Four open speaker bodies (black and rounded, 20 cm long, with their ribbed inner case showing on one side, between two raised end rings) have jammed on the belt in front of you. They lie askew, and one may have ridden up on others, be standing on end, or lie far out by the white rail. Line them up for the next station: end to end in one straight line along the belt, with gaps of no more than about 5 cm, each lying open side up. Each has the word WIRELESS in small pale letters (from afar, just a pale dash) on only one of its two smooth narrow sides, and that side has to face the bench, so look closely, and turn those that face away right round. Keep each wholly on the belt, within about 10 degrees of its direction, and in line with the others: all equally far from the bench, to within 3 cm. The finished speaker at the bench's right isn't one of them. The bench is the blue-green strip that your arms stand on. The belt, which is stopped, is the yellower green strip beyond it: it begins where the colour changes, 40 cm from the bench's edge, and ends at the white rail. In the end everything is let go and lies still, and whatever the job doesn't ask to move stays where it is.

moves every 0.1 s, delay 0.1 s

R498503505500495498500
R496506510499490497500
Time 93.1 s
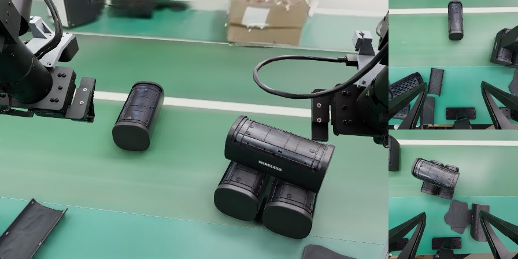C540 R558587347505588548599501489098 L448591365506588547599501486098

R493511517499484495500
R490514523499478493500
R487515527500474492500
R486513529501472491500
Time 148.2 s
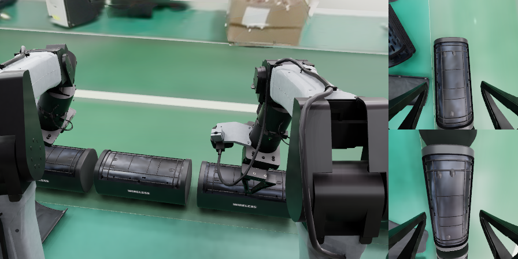C540 R531633378484598515517488598098 L416630395454586521523489597097

R519472469507518497500 L520483468497521492500
R522482467504519497500 L520494468494522491500
R524481466504521497500 L519495466494523491500
R524480468505520497500 L516493465496521491500
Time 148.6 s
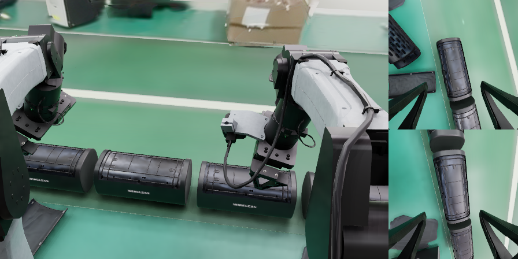C540 R535624368487596523531482594098 L421623387463588529539487591097

R524476466506521497500 L516487465498522491500
R524477464505521498500 L518486465499523491500
R522482464503520498500 L518490467498522492500
R523482462503521498500 L520491466498523492500
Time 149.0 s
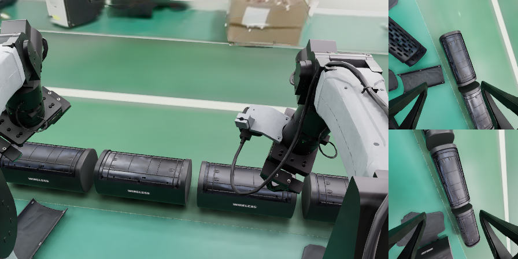C540 R541615361491594533546474585098 L423616378473590535552483584097

R523483460503521499500 L521490465499524492500
R522484462503520499500 L520492467499523492500
R523483461504520500500 L521490466501523493500
R521485461503519500500 L522491468502524493500
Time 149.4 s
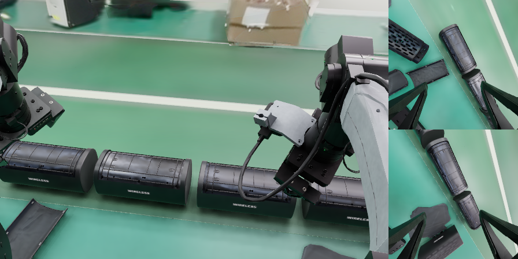C540 R547608351496591541559470575098 L425610369483590540564479574097

R519488463503518501500 L521493469501523493500
R513494471501514500500 L519497478501519493500
R509496475500512501500 L519499482501517494500
R508498478500510501500 L518498485502516494500
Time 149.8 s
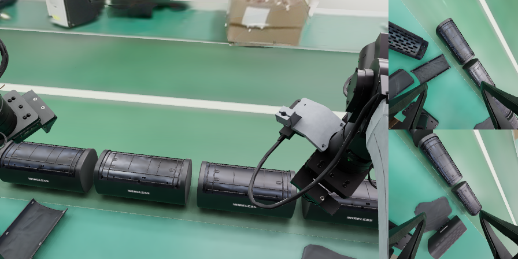C540 R551603344501589545568467565098 L428606362492590543572476565097

R509496479501510501500 L517496485503515495500
R507494481503509501500 L516496485503514495500
R504495483503508502500 L515497488503513496500
R502495485503507502500 L514498490503511496500
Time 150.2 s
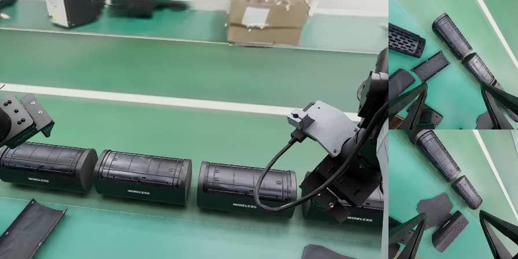C540 R555601339504589545573466559098 L429605357497590544577474558097

R501496487502506502500 L514497492503511496500
R501496488502506502500 L513497492503510496500
R502495488503506502500 L513496492503510496500
R501494489503505501500 L512496494504509496500
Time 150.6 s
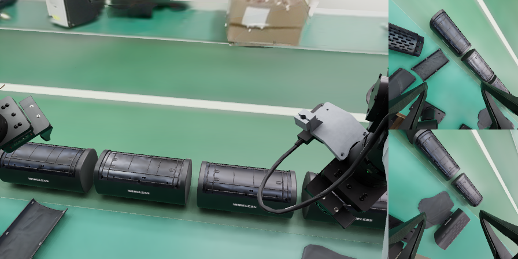C540 R556600337504589545576468556098 L430604355500590544579473555097

R499494492503504501500 L512495496504508497500
R498495494503503500500 L511495498504507497500
R498496495503503500500 L510496500504506497500
R499495495503503500500 L509496500504506497500
